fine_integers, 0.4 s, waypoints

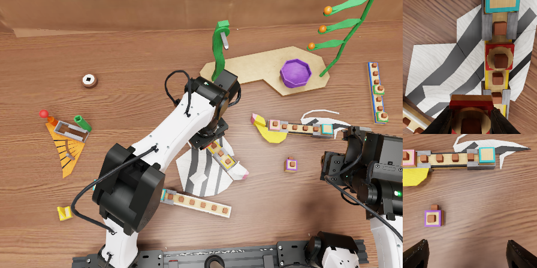R 212 -294 176, 48 -9 -87, -18 -98 0, 63. L 310 25 106, -5 3 -100, 54 -84 -5, 30. Camera 44 46 888, 34 -2 -94, -6 -100 0
21198,-29414,17558,29832,-2653,7845,6312,30985,2518,10577,-29757,-8677,541,3024

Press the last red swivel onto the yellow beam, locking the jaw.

21184,-29319,17525,29887,-2653,7743,6358,28454,-1862,11772,-29871,-9442,106,0
